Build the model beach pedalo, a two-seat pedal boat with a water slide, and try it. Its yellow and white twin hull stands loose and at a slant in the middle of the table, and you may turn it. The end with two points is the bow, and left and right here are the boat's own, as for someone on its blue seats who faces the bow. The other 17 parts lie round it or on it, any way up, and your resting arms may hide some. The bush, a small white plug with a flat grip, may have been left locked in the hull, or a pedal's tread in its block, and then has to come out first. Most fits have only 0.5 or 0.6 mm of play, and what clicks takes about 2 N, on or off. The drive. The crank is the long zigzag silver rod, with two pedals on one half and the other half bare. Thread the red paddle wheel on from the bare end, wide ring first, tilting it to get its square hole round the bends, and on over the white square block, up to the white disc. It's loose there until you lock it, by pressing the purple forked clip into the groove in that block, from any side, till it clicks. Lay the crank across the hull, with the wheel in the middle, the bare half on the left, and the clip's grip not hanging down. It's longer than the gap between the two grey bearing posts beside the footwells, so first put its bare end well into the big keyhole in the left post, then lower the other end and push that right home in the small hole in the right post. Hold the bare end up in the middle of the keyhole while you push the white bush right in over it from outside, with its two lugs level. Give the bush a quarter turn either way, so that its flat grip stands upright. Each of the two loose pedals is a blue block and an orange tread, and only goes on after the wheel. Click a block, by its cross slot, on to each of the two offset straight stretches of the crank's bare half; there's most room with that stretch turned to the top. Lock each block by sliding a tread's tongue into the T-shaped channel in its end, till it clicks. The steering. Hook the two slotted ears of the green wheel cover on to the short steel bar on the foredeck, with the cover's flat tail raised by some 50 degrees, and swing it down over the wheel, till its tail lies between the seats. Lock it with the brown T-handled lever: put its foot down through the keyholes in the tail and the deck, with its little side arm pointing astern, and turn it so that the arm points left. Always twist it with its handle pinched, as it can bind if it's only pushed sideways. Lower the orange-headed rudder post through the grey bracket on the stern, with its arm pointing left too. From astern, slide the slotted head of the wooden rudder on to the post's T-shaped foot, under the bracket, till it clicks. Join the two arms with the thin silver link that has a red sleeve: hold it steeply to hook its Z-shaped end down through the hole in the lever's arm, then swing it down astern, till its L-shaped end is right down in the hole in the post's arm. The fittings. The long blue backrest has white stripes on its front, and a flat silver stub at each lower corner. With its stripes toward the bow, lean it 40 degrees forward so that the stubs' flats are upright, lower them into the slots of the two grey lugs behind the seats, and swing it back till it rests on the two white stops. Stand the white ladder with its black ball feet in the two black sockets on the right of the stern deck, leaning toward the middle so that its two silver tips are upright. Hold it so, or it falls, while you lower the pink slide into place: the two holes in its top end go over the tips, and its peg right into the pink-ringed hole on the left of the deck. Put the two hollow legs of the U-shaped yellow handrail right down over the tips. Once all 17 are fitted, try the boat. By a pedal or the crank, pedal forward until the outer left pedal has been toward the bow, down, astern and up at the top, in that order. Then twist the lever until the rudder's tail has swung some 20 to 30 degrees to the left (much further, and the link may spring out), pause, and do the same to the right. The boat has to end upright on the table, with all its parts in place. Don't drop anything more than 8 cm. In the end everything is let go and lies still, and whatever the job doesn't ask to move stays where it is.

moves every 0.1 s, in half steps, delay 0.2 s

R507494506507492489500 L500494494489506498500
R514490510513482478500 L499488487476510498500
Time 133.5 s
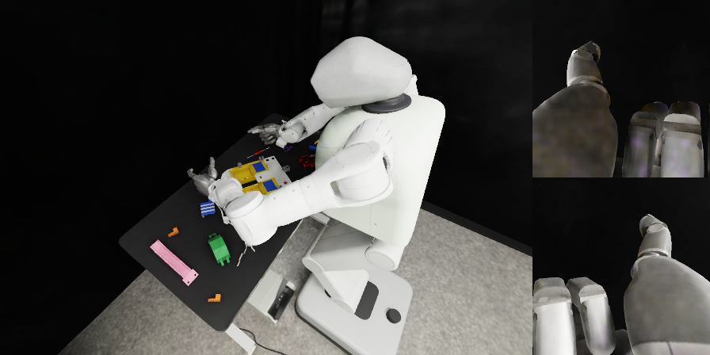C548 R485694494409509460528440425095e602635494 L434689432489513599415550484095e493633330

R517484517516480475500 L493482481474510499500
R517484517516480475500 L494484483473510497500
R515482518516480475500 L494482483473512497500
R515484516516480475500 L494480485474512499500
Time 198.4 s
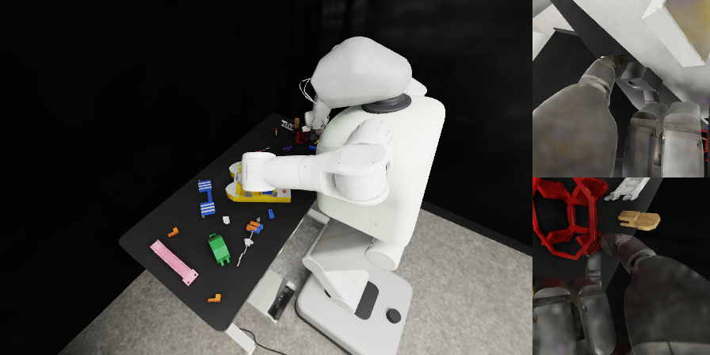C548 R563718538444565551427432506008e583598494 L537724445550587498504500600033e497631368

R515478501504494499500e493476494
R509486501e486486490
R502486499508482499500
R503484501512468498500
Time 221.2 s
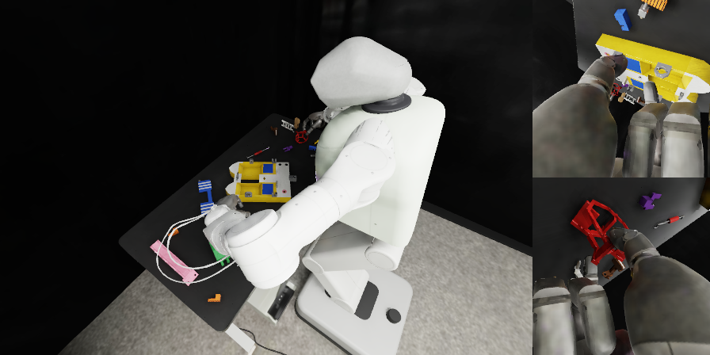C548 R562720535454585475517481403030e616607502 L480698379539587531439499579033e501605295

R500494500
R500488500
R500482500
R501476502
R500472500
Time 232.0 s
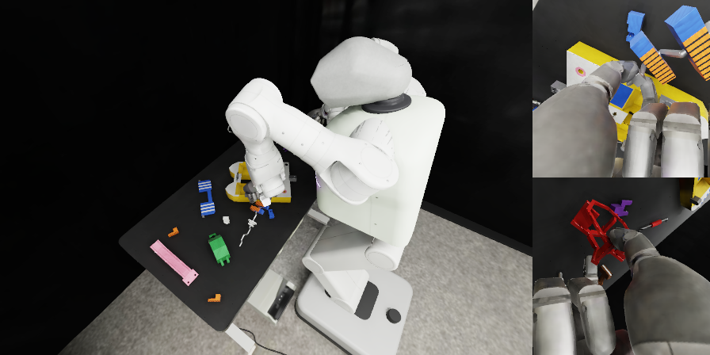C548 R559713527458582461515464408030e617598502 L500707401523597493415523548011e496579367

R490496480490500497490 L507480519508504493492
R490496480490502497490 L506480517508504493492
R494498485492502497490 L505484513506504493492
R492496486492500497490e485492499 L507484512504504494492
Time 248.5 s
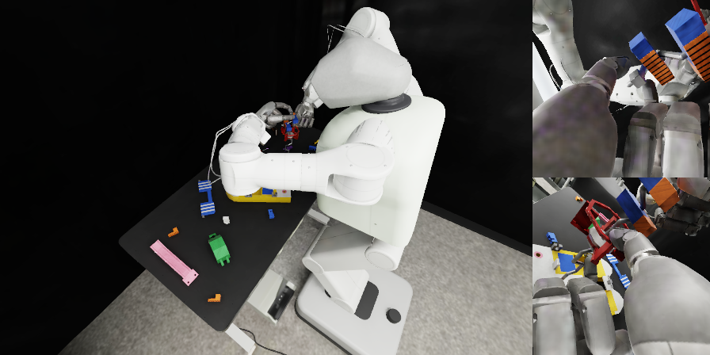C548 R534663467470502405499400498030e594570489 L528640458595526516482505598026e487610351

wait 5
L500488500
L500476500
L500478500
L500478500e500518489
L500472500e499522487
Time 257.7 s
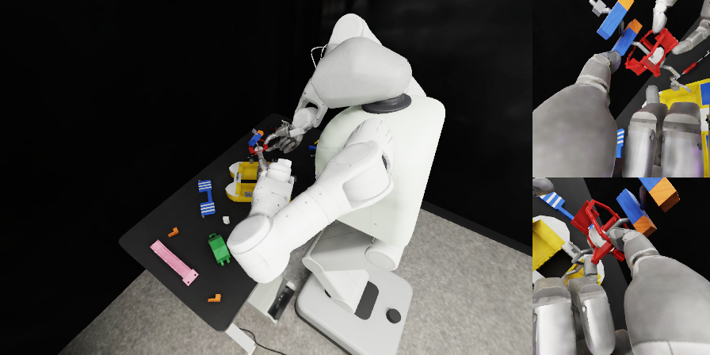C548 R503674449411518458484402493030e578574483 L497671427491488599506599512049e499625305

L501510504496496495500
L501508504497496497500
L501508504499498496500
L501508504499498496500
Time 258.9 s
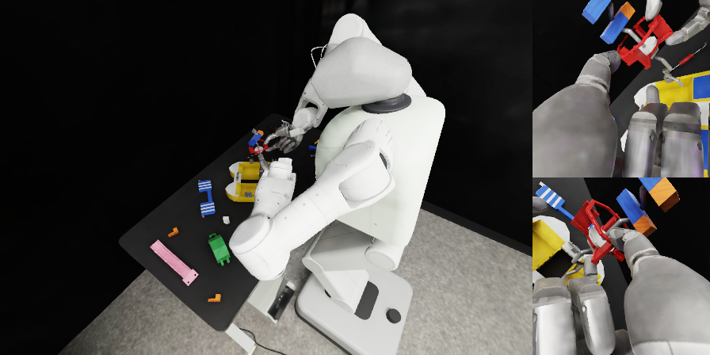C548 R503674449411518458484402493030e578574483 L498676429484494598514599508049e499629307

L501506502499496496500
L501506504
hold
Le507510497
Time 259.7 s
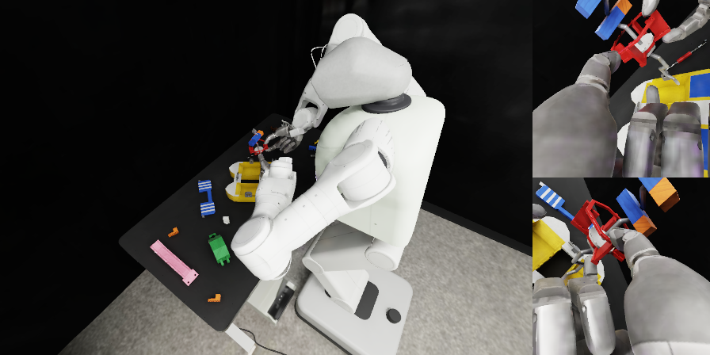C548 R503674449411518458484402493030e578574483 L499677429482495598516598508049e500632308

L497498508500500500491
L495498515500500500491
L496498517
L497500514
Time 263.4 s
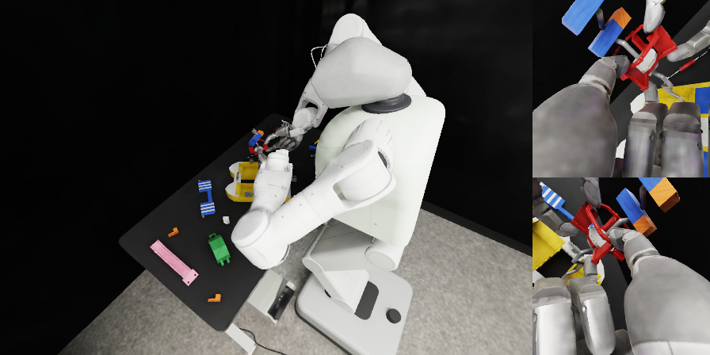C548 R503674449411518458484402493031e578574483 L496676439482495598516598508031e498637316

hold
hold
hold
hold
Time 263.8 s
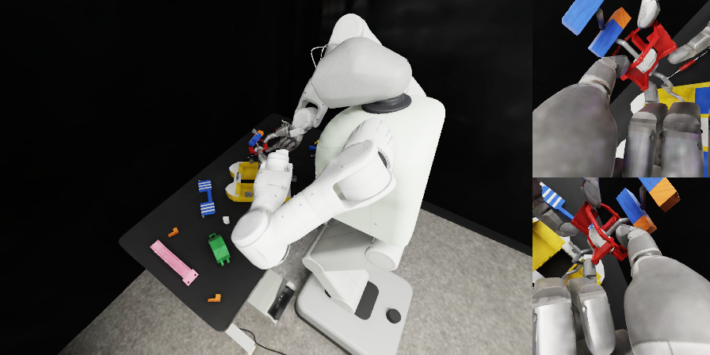C548 R503674449411518458484402493042e578574483 L496676439482495598516598508031e498637316

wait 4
R505500496
R509500495
R511500494
R509498495
R509498495
R507498495
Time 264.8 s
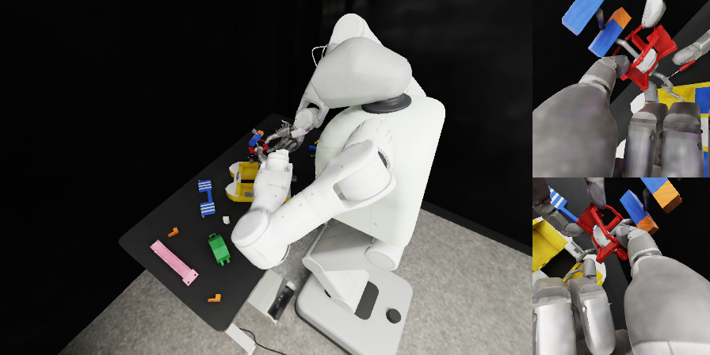C548 R505674448411518458483402493042e578574483 L496677439482495598516598508031e498637316

R507500495
R505500496
R505498496
R505498496
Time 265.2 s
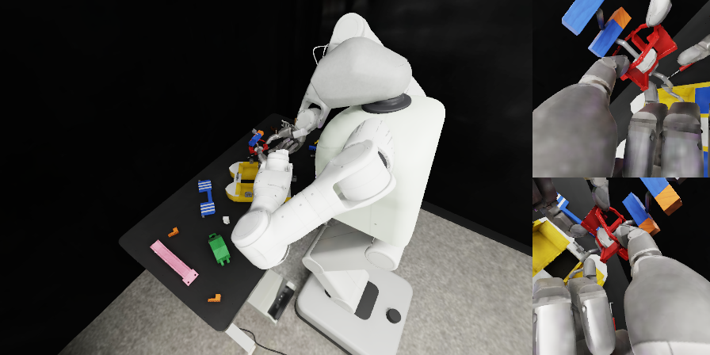C548 R506674447411518458483402493042e578574483 L496677439482495598516598508031e498637316

R505500496
R507500495
R507498497
R506498498
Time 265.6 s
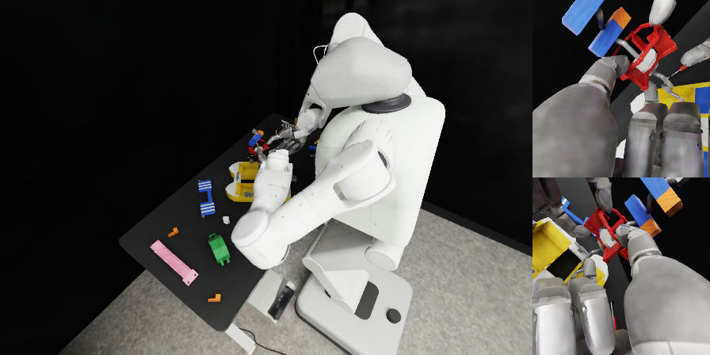C548 R508674446411518458483402493042e578573483 L496677439482495598516598508031e498637316

R505500496e495492491
R505500496e494492489
R505498496
hold
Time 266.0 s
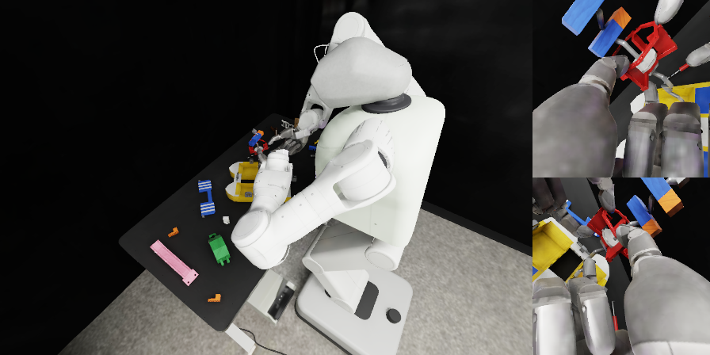C548 R509674446411518458483402493042e578573482 L496677439482495598516598508031e498637316

hold
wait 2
R509502507502498499500
R518504514506496498500
R522504517506496500500
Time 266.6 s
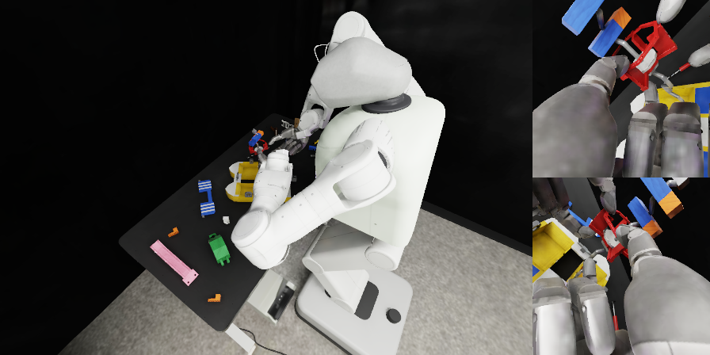C548 R510674446411518458483402493042e578572482 L496677439482495598516598508031e498637316

R522502517506496500500
R520502518506496500500
R519502516506496500500
R515508518508494499500
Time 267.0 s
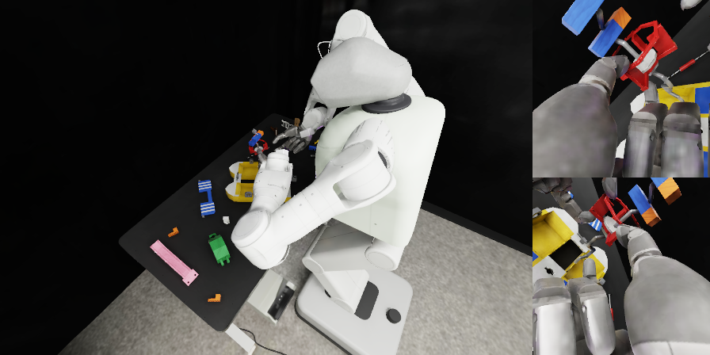C548 R514675450413521456483402488042e580571482 L496677439482495598516598508031e498637316

R510514520511490500500
R510516520513490499500
R510516520512492498500
R509514518512492498500
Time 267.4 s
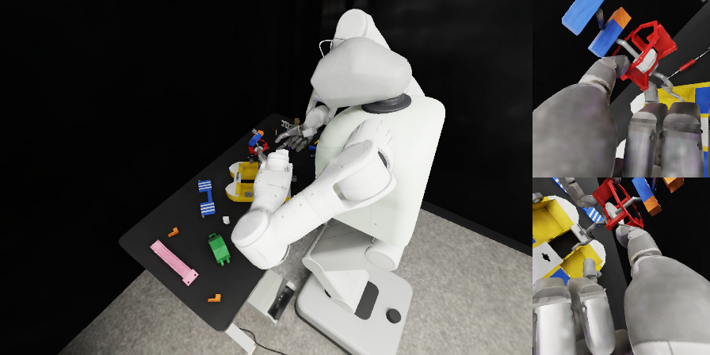C548 R517677454415525453484404479042e580570482 L496677439482495598516598508031e498637316

R509514518513490499487
R508516521513490499487
R510516520512490498494
R510516520513490499500
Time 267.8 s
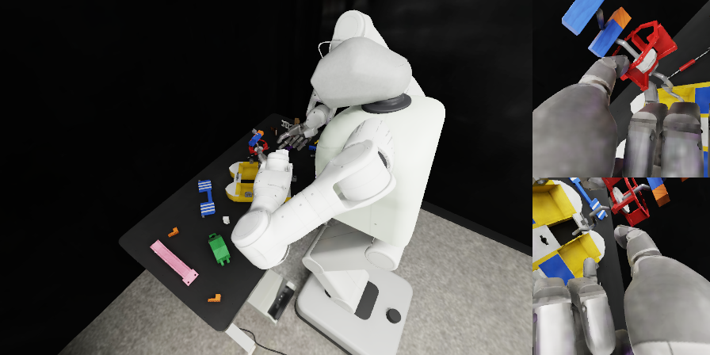C548 R519680459419530450484406469032e579570481 L496677439482495598516598508031e498637316

R508516521513492499500
R510516520512492498500
R510516520514490497500
R510516520515490499500
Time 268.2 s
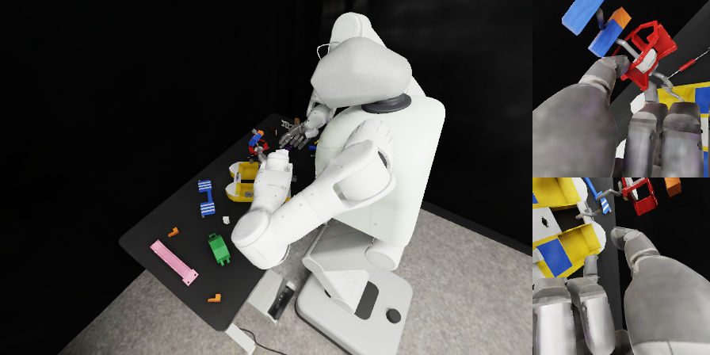C548 R521684463422535448486410460032e577571480 L496677439482495598516598508031e498637316

R510516520513490499500e505512513
R507516519513492499500e511512517
R508516521512492498500
R510516520512490498500
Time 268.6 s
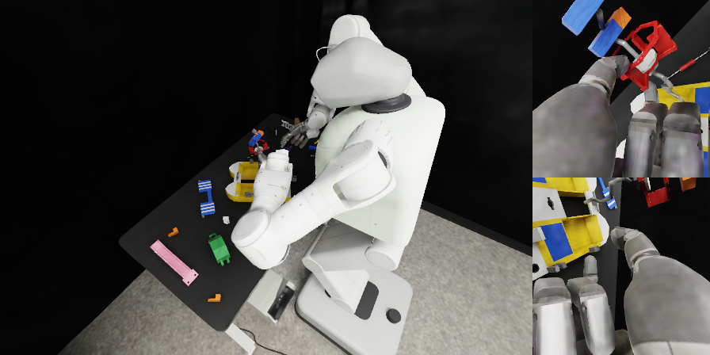C548 R523687467426541447488414450032e576572480 L496677439482495598516598508031e498637316

R510516520513490499500
R510516520513490499500e508512514
R510516520512492498500e513512518
R508514521510492498500
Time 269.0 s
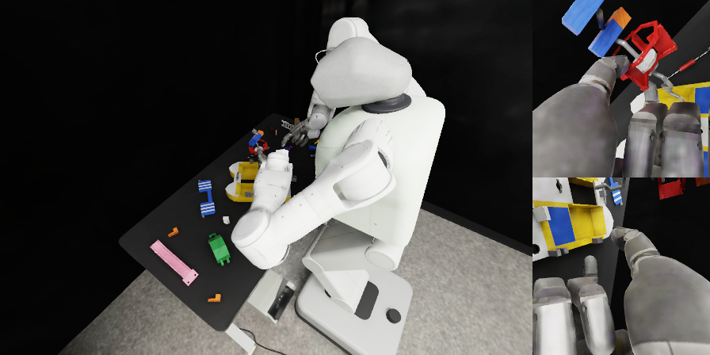C548 R525690472430547446492419441032e576574481 L496677439482495598516598508031e498637316

R510516520513490499500
R510516520513490499500
R510516520512492498500e515514518
R507516519513492499500e522514524
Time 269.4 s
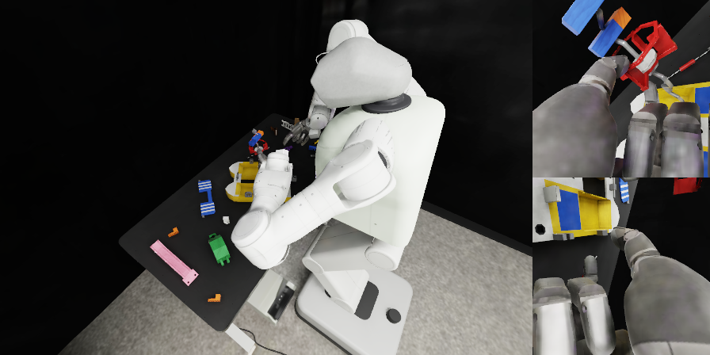C548 R526693476434551446494424435032e576577483 L496677439482495598516598508031e498637316

R508516521513492499500
R510516520512490498500
R510516520512490498500e514514514
R510516520513490499500e521516522
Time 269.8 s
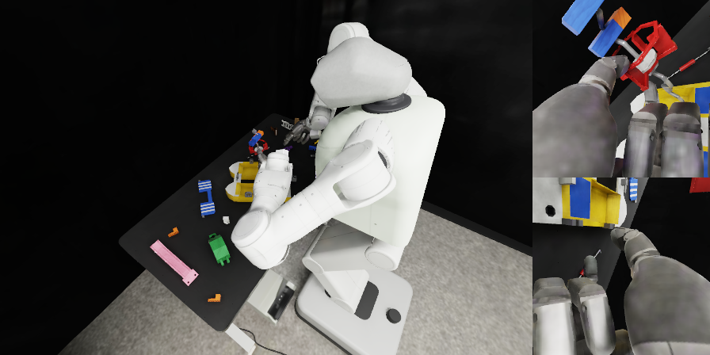C548 R528696480438557447498431428032e578579486 L496677439482495598516598508031e498637316

R510514522513494499500
R508514521513492499500
R508516521513490499500
R510518520512490498500e520516520
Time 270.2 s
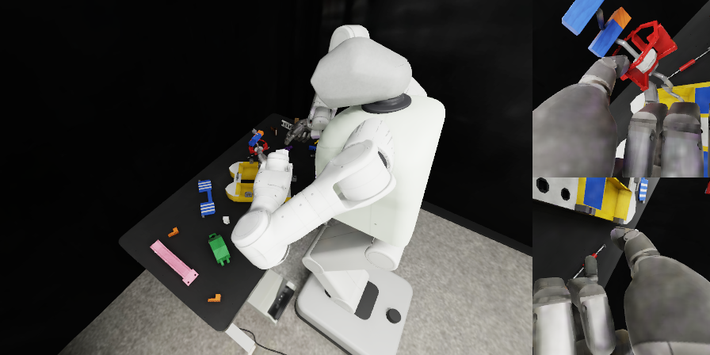C548 R530700485442563449503439421032e580582489 L496677439482495598516598508031e498637316

R510516520512490498500e528518524
R510514522513494499500
R510516520513492499500
R510516520513490499500
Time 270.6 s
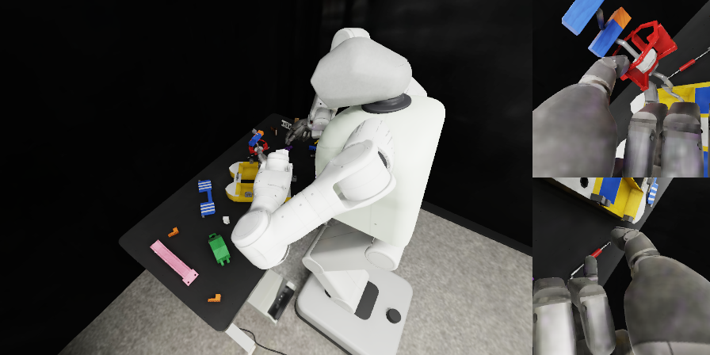C548 R532703490446568451508446416032e582585491 L496677439482495598516598508031e498637316

R508516521513490499500e518516514
R508516521512490498500e524518519
R510516522512494498500
R510516520513492499500
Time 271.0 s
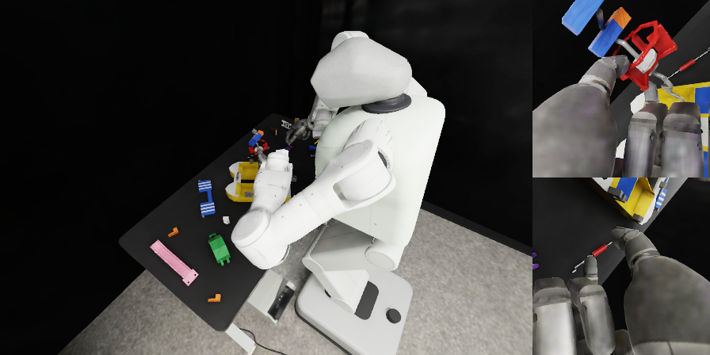C548 R533706494449572453513453413032e583588492 L496677439482495598516598508031e498637316

R510516520513490499500
R510516520513490499500e515516511
R508516521513490499500e520516514
R510516522512494498500
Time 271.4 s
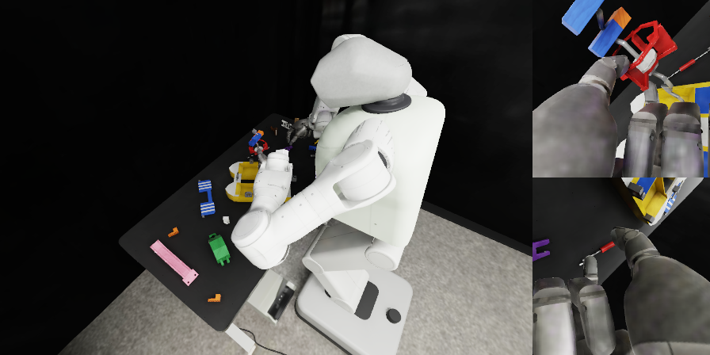C548 R536710498453577458520462409032e584591493 L496677439482495598516598508031e498637316

R509514518512492498500
R510516520513490499500
R508516521513490499500e512518508
R510516520514492497500e514518510
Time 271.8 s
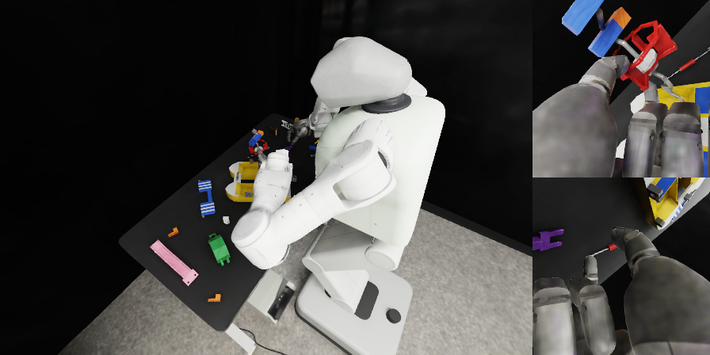C548 R537713503456581462525471408032e585594495 L496677439482495598516598508031e498637316

R510516522513494499500
R508516521513492499500
R509516518512490498500
R508514516510492498500
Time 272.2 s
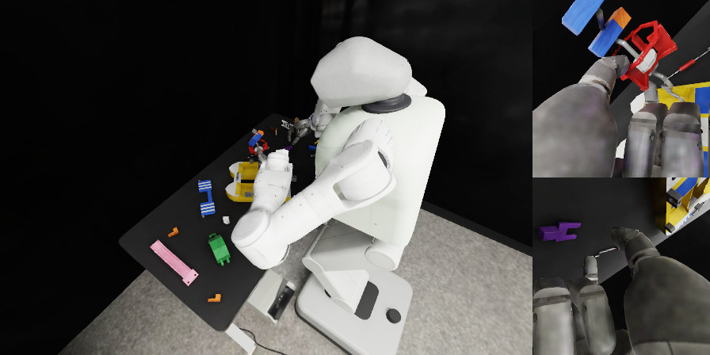C548 R539716508459585468530479407032e587598496 L496677439482495598516598508031e498637316

R506512515508492499500e514514508
R505510513508492499500e518514508
R508510514509496501500
R505508509506496500500
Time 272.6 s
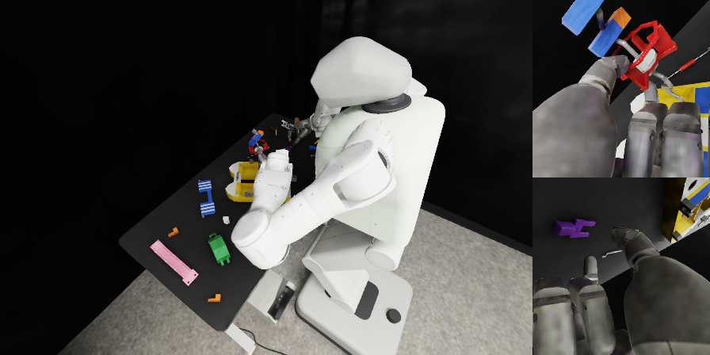C548 R540718511461588471535485408032e587600496 L496677439482495598516598508031e498637316

R503508507506496500500
R504506509506496500500
R505506509506496498500e513508506
R503506507504496499500e515508507
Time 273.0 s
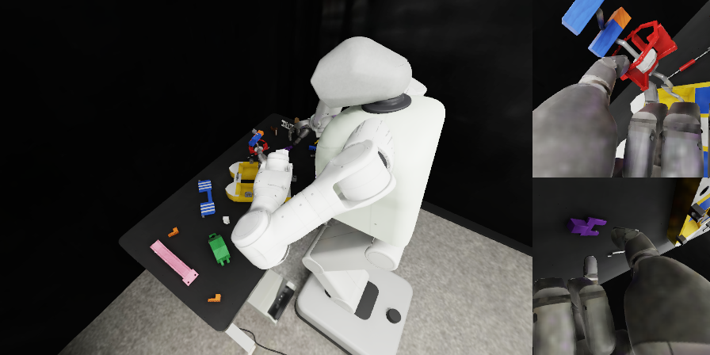C548 R542720513462589475537489408032e588602497 L496677439482495598516598508030e498637316

R503506507504498500500
R502506506504496500500
R502504506
R502504506504498499500
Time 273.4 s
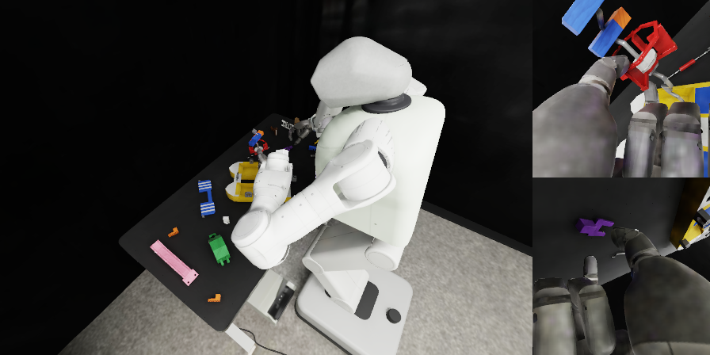C548 R542721515463590477540493409032e589604497 L496677439482495598516598508030e498637316

R501504504504498499500
R501504504504496500500e515506505
R504504505e517508506
R505504507502498499500
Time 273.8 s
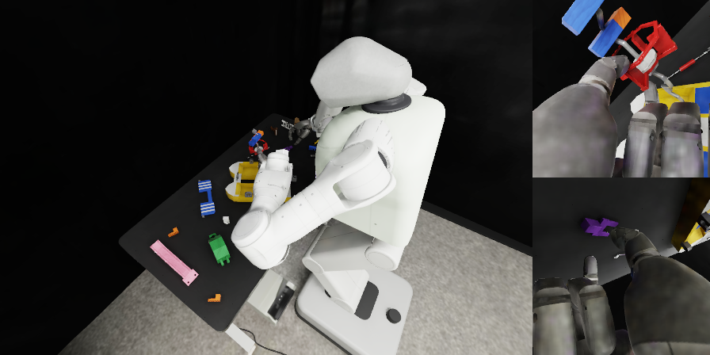C548 R543722516464591478542495409032e589605497 L496677439482495598516598508030e498637316

R501504504504498499500
R501504504
R502504506503498501500
R501504504503496501500
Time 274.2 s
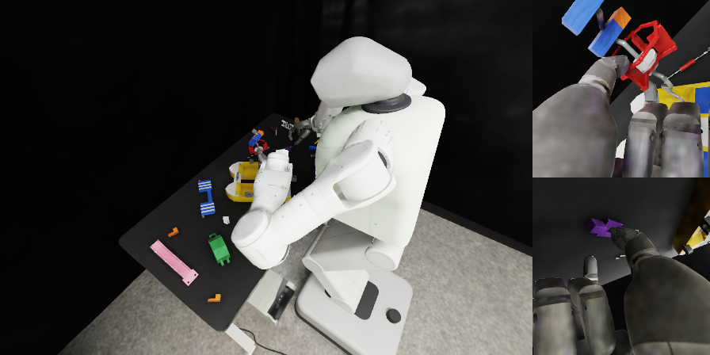C548 R543723517464591480542496409032e591606498 L496677439482495598516598508030e498637316

R501504504504496499500
Re510504503
Re512502504
hold
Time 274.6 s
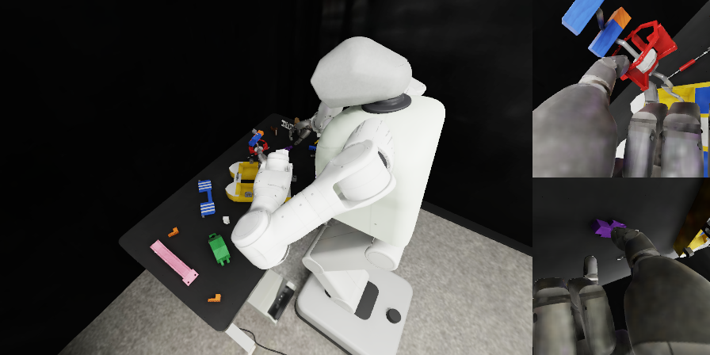C548 R543724518465592481545498411032e591607498 L496677439482495598516598508030e498637316

hold
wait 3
R497508497501500502488
R492514497501500502488
R492516497
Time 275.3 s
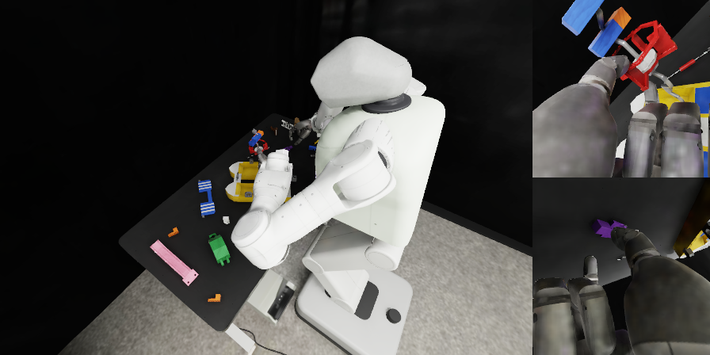C548 R543724518465592481544499410025e592608498 L496677439482495598516598508030e498637316

R492514497
R495512498500498500500
R495510498
R495510498
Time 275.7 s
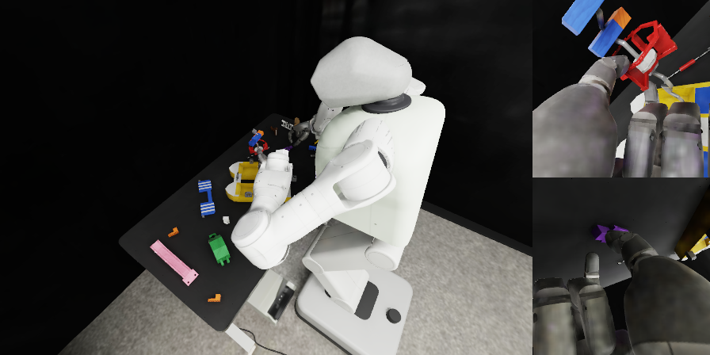C548 R542727517465592481545499411019e591611498 L496677439482495598516598508030e498637316

R495510498e507512502
R495508498e510512503
R500506500501500502500
R499504498
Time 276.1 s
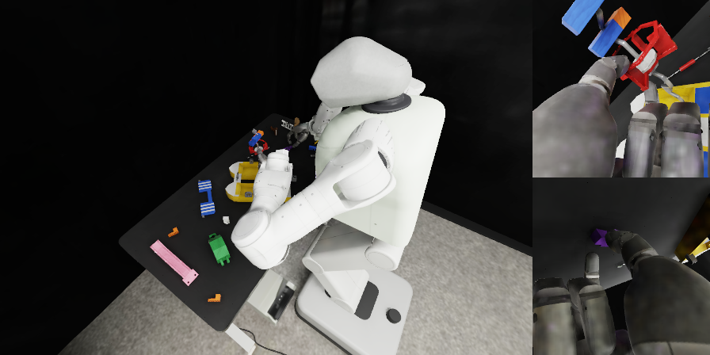C548 R541729517465592481545499411019e591613498 L496677439482495598516598508030e498637316

R497506499
R496506500
R497506499
R497506499
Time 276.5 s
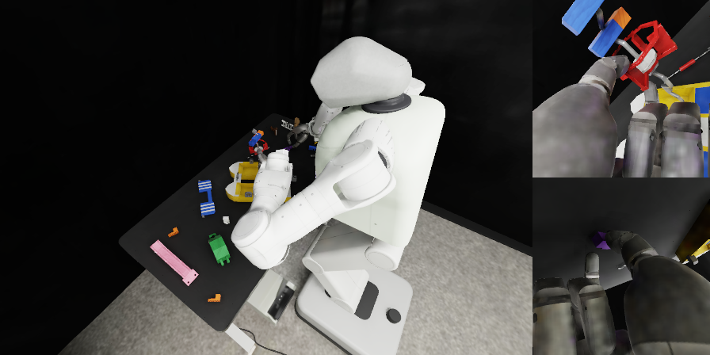C548 R540730517464591481545500411019e591614498 L496677439482495598516598508030e498637316

R497506497
R497506497
R497506499
R497506499
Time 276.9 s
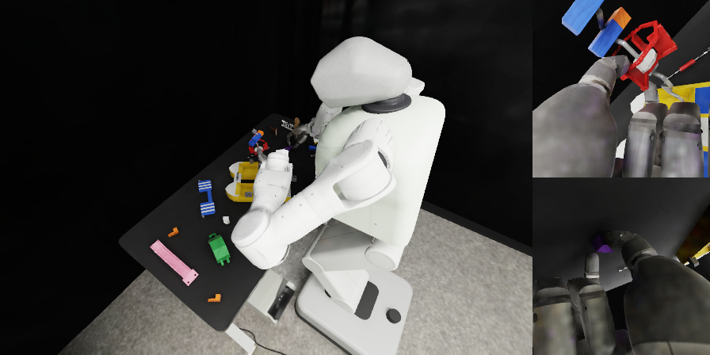C548 R540732516464591481545500411019e591616497 L496677439482495598516598508030e498637316

R497504499
R497504499500500500493
R500504500500500500493e512506504
Re512504504
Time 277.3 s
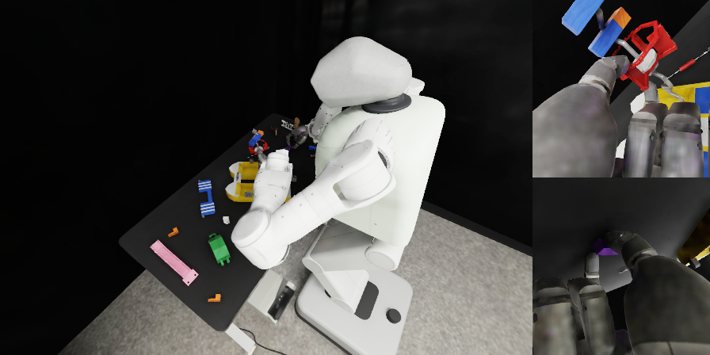C548 R539733516464591481545500411017e591617497 L496677439482495598516598508030e498637316

hold
hold
hold
R500502500500500500495
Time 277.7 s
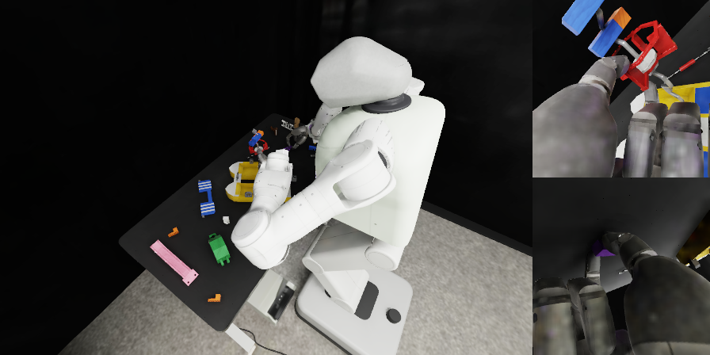C548 R539733516464591481546500411013e592617497 L496677439482495598516598508030e498637316

R500502500500500500495
R502496499
R502494499
R498486501500500500493
R498480501500500500494
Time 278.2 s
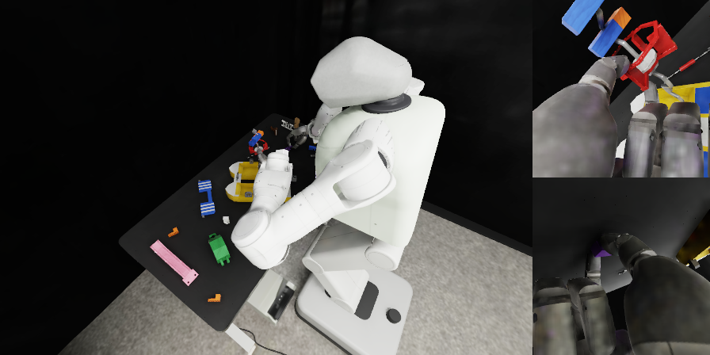C548 R540732516464591481546500411010e592616498 L496677439482495598516598508030e498637316

R498474501500500500494
R499472503
R499482503e515486507
R498494501e515498505
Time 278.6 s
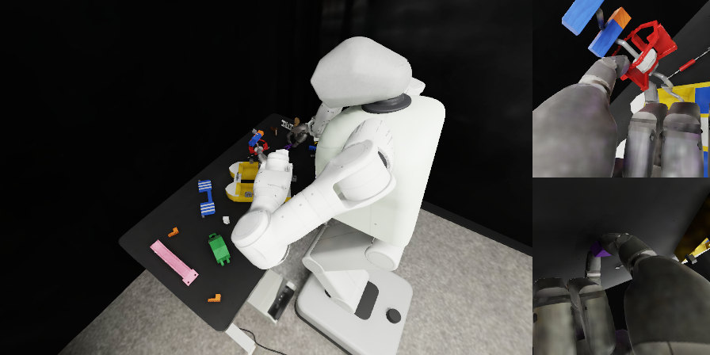C548 R540728516464591481545499411010e593613498 L496677439482495598516598508030e498637316

hold
hold
hold
R498492488493500498494 L499492492503508501490
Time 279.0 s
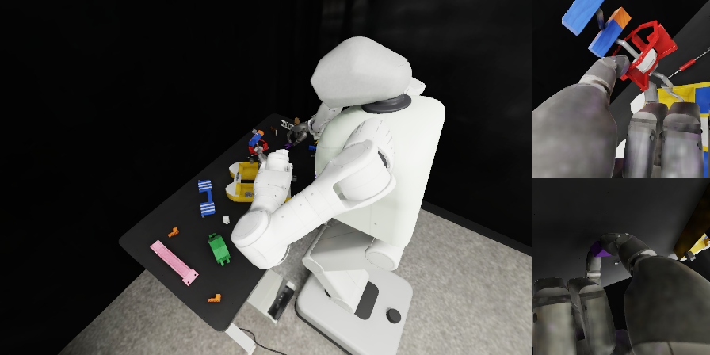C548 R539727516464591481545499411010e595611499 L496677439482495598516598508030e498636315

R497486480484500497494 L498486484503514503490
R495482481482502498494 L493484481504514505490
R494482479481502496494 L495484481504516505490
R495488487490502497494 L495490487501510504490
R495488487491502499494 L495488487503510503490
